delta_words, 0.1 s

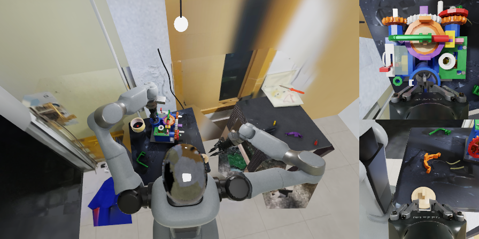R 178 1183 486, -69 71 -17, -24 -1 97, 22. L -192 1099 706, -1 100 1, -6 1 -100, 7. Camera 1247, -2 84 54, 100 2 0

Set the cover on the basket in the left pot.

R right 0 tipaway 0 close 1 L down 5 near 1 tipaway 0 close 7
